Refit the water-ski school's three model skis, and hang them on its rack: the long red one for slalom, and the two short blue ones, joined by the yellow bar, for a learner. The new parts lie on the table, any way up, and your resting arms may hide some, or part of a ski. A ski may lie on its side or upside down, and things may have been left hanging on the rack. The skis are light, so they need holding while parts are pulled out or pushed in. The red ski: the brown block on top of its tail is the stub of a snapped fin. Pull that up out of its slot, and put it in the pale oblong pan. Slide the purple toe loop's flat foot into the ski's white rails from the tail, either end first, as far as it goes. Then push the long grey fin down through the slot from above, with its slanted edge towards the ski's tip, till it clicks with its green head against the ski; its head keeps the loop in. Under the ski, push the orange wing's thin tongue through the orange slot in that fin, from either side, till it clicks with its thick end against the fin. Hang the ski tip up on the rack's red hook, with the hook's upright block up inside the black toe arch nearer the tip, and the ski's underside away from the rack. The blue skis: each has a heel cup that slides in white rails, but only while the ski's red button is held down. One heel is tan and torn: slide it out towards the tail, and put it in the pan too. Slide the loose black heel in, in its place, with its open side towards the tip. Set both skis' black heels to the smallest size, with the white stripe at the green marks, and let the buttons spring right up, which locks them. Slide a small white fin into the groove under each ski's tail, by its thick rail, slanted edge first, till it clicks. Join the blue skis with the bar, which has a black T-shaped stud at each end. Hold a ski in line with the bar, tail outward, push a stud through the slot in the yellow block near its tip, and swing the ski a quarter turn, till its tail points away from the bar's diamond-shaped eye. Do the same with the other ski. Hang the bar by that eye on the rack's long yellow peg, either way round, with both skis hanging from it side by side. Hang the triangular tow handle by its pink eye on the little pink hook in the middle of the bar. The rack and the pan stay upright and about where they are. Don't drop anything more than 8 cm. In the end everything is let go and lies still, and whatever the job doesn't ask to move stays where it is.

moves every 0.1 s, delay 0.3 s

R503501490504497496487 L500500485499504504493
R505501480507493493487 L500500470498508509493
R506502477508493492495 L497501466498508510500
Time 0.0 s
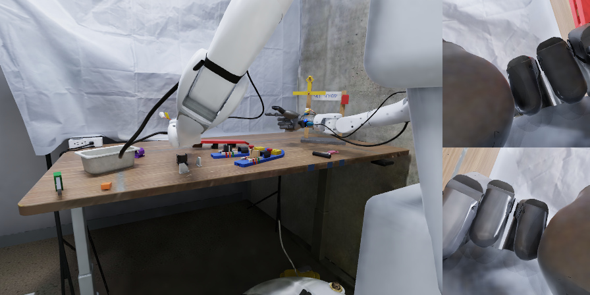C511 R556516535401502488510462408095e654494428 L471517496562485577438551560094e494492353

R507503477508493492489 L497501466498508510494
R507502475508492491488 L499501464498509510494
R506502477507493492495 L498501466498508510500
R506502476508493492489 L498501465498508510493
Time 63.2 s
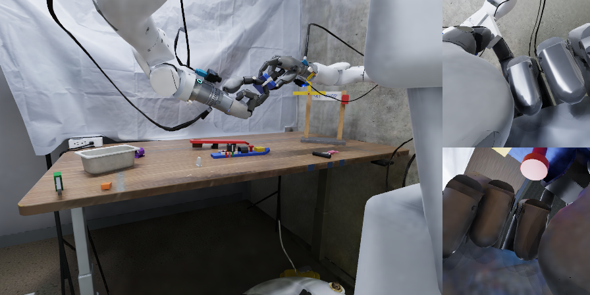C511 R537483469428569495569572494041e665472449 L529488424581443511558581490003e469458331

L499501507e497498507
L499501502e496495504
L499503503
L500503506
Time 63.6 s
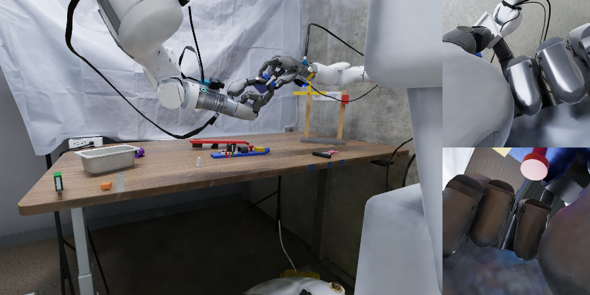C511 R537483469428569495569572494041e665472449 L532487426576435505565575488003e470465338

L500502508
L500502508
L499502505e496495507
R500501497 L499502505e495493507
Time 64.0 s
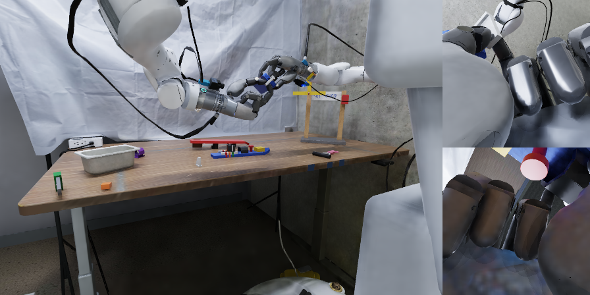C511 R537483469428569495569572494041e665472449 L532487428576435505565575488003e469464340

R500501496 L498503507
R500500496 L498503507
R500500494 L499502504
R499499492 L499501503
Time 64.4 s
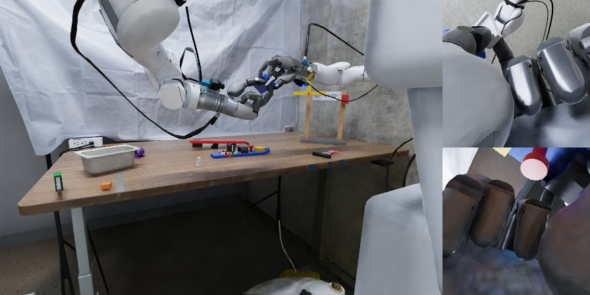C511 R537483471428569496569572493041e665472449 L532487430576435506565575487003e468463342

R499499492 L499501502
R499499492 L499501502
R499499492 L499501502
R499499492 L499501502
R500499492 L499501502
R500499492 L499501502
R499499492 L499501502
R499499492 L499501502
R500499492 L499501502
R500499492 L499501502
R499499492 L499501502
R499499492 L498501494501501500499
R500499492 L497501487
R500500494 L493502487498497505499
L490503490496492511499
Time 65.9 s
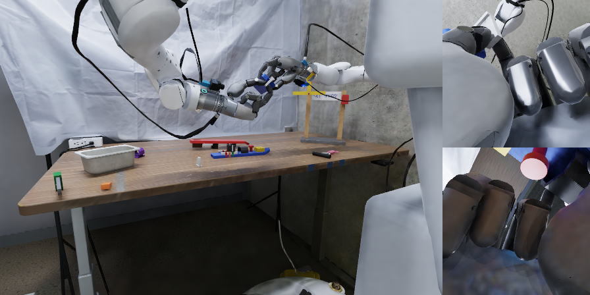C511 R537483471428569497569572493041e665472449 L532487430576435505565575488003e468463342

R499500503 L487503492496490515499
R500500502 L487505493495490516499
R500500502 L489505493495491515499e500453479
R500500502 L492506493495493513499e505472479
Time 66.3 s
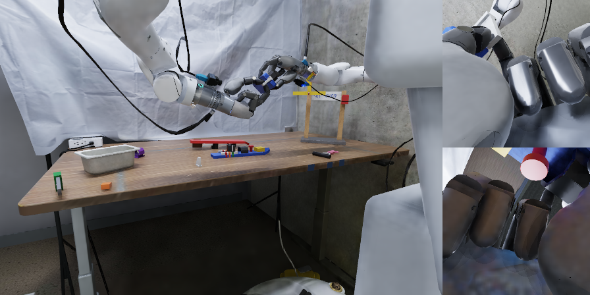C511 R537483469428569494569572494041e665472449 L529487427581442512559580490003e466455336

L494504494496494510499
L494502495496494509499
L493500496497493508499e513522476
L493499497498493508499e512520478
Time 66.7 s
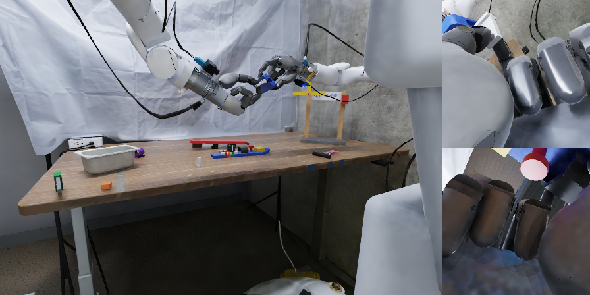C511 R537483469428569494569572494041e665472449 L525489426588460525543590492003e466441327

L495498498499495506499
L498498499500498503499
hold
hold
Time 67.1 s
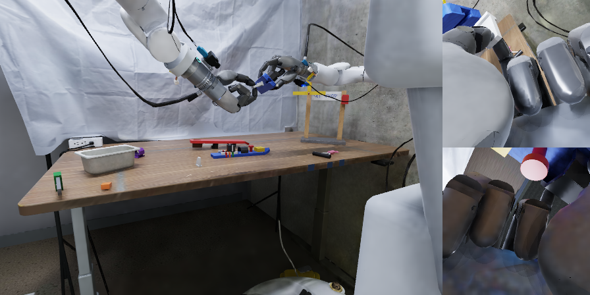C511 R537483469428569495569572494041e665472449 L522490425590472535533594491003e470446319

hold
L505500498501504493499
L511499498503508487499
L513500499503510484499
L513501499502510484499e493519526
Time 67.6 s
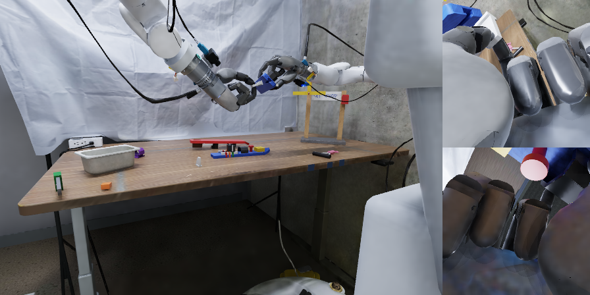C511 R537483469428569495569572494041e665472449 L522489425590472534533594492003e471446319

L511503499502510484499e499538523
L513497503503509484499
L508496504503506490499
L506498504502505492499
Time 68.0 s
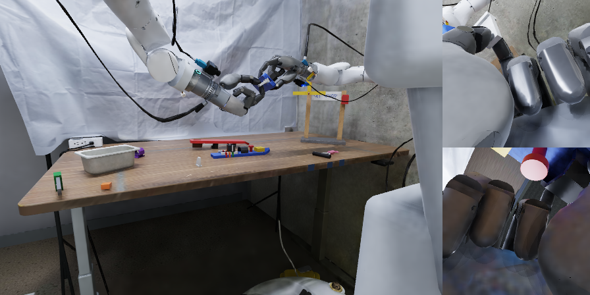C511 R537483469428569495569572494041e665472449 L527489423585452521550586490003e468448326

L506499503502505491499
L507498503502505490499
L504499506501503494499
L501500508
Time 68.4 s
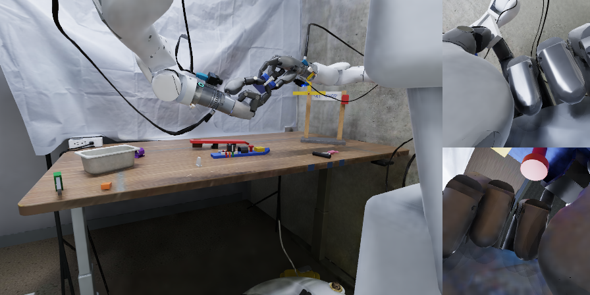C511 R537483469428569495569572494041e665472449 L530488424579439511562578488003e469459333

L499500508e496496509
L499500504e496494506
L499502501
L499502500
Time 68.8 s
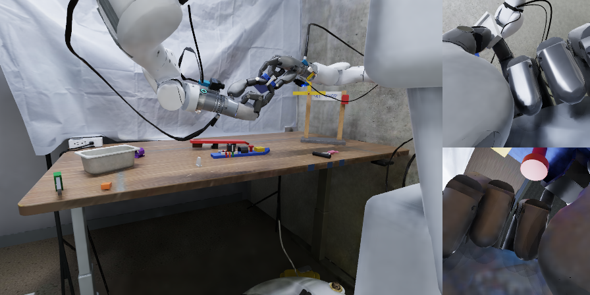C511 R537483469428569495569572494041e665472449 L532487426574434507567573487003e470464337

hold
hold
hold
hold
hold
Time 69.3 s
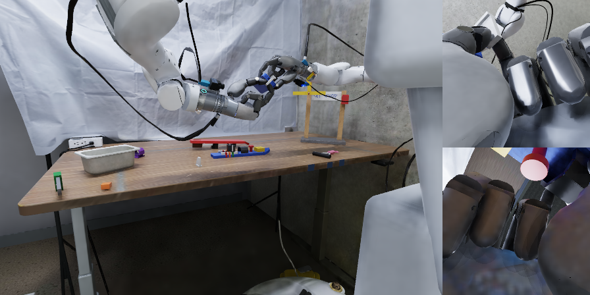C511 R537483469428569495569572494041e665472449 L532487426574434507567573487003e469463339

L500501503
L500501506
L500500508
L500500508
L500500506e496496507
R500500497 L500500506e496494507
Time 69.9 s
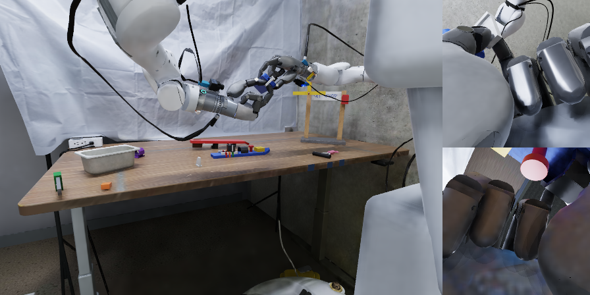C511 R537483469428569495569572494041e665472449 L532487428575434507567573487003e469463340

R500500496 L500501507
R500500496 L500500506
R500500494 L500500504
R500499493 L499500503
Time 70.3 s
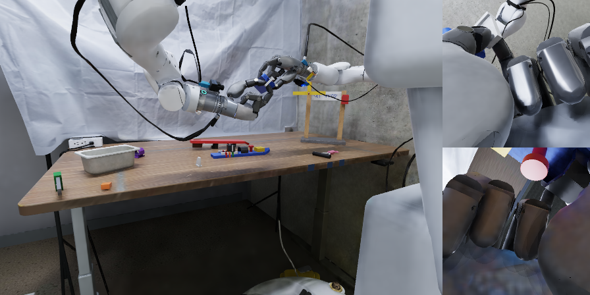C511 R537483471428569496569572493041e665472449 L532488430574433507567573486003e468463342

R500499493 L499500503
R500499493 L500499503
R500499492 L500499502
R500499492 L499499502
R500499492 L499499502
R500499492 L500500502
R500499492 L500500502
R500499493
R500499493
R500499493
R500499493
R500499493 L498500499
R500499493 L498501496500501500499
R500499493 L498501496
R500500495 L498501496
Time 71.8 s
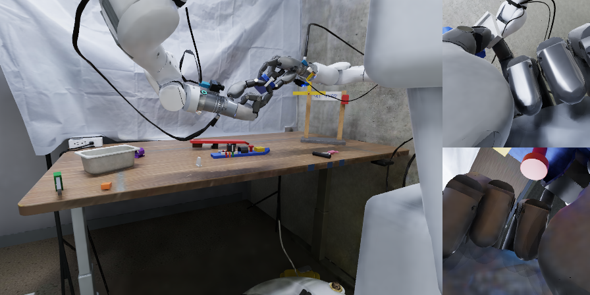C511 R537483471428570497570572493041e665472449 L532488431574434507567573486003e468463343

R500500497 L497501495
R500501498 L498501496
L500500498
hold
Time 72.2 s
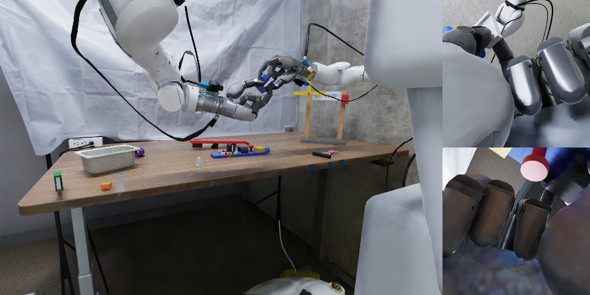C511 R537483470428569495569572494041e665472449 L531488429574433507567573485003e468463343

Le498496502
Le498496502
hold
hold
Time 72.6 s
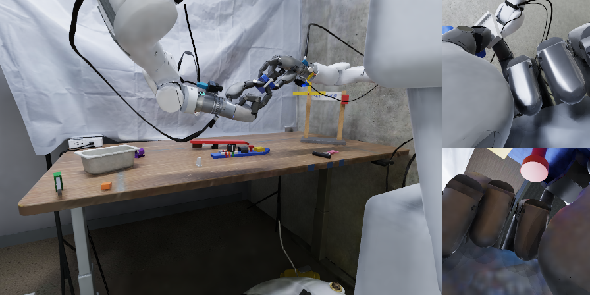C511 R537483469428569495569572494041e665472449 L531488428574433507567573485003e467462342

hold
L501499502
L501499504499499500499
L502498507499498500499
L502498507499497500499
R500499497 L501498505
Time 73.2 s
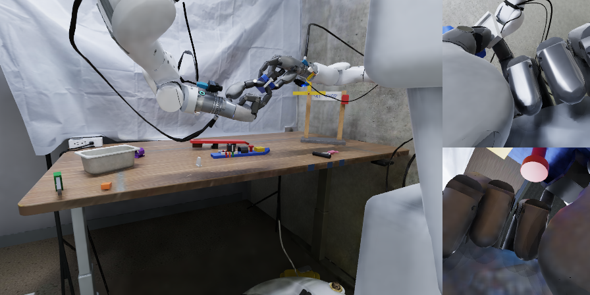C511 R537483469428569495569572494041e665472449 L531488429575434507567573485003e467461342

R500499495 L500500502
R500499494 L499500502
R500498494 L499500502
R500498494 L499500502
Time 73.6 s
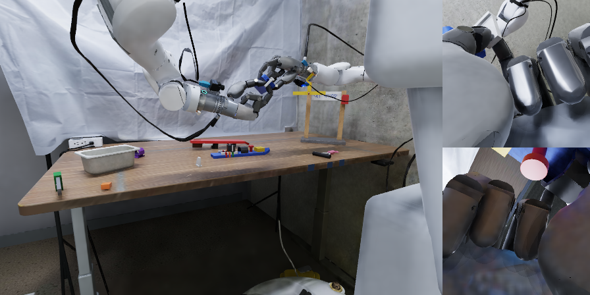C511 R537484471428569496569572493041e665472449 L532488430574434510567573485003e467462342

R500499494 L499500502
R500499494 L499500502
R500498494 L499500502
R500498494 L499500502
R500499494 L499500502
R500499494 L499500502
R500498494 L499500502
R500498494 L499500502
R500498494 L499501499
R500498494 L499501496500500500499
R500499495 L499501493500501499499
R500499496 L499502493
L500502496
L500502498
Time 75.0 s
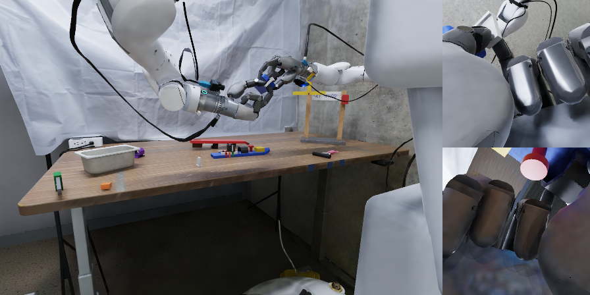C511 R537483470428569496569572494041e665472449 L532488429574433509567573485003e467461341

R500500503
R499500503
R500500502
R500500502
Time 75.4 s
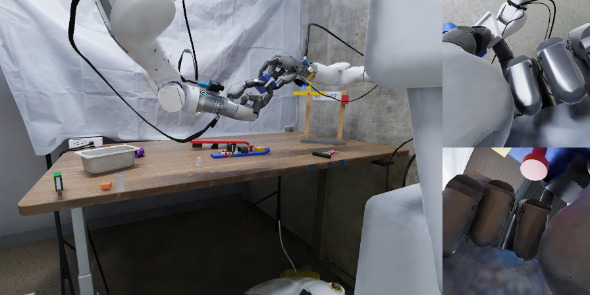C511 R537483469428569494569572494041e665472449 L532488428574433509567572485003e467461341

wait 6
L501500502
L502499505499499500499
L502499508499498501499
L501499509499497501499
R499499497 L500498506
R499500495 L500499503
R500500494 L500499502
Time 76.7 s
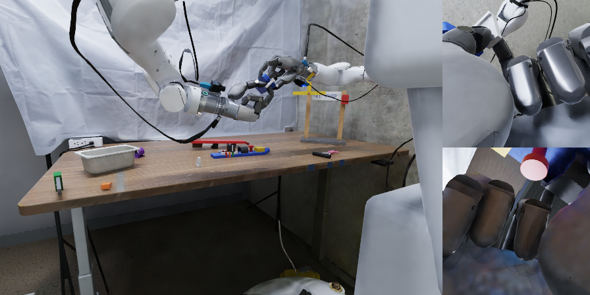C511 R537483470428569496569572493041e665472449 L532489430574433512568572485003e467461341

R500500493 L500499502
R500499494 L500498502
R500499494 L500498503
R500499494 L500499502
R500500494 L500499502
R500500495 L499499502
R500500495 L499499502
R500500495 L499499502
R500500495 L499499502
R500500495 L499499502
R500500495 L499499502
R500500495 L498499500
R500500495 L497498497501501500499
R500500495 L497498497
R500500498 L496497497
L496497496
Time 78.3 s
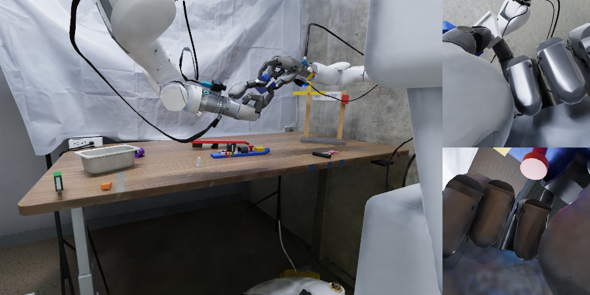C511 R537483470428569496569572493041e665472449 L533488430574433512568572485003e467461341

L497498497
R499501503 L499498498
R499500504
R500500503
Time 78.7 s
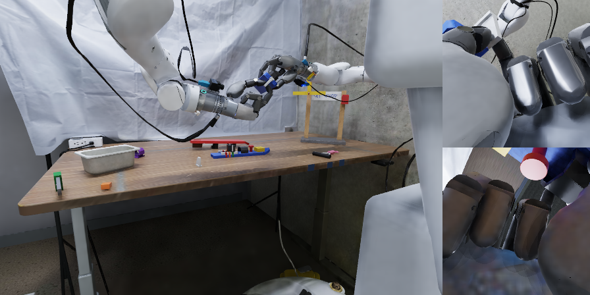C511 R537483468428569494569572494041e665472449 L531488428574433512568572485003e467460340

R500500502
R500500502
hold
hold
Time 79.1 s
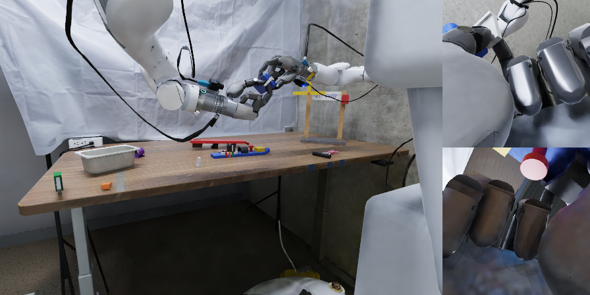C511 R537483469428569494569572494041e665472449 L531487428574433512568572485003e467460340

hold
L500500503
L500500506
L500500506
L500501506500498501499
L500502508
R500500497 L499502506
R500499496 L499501504
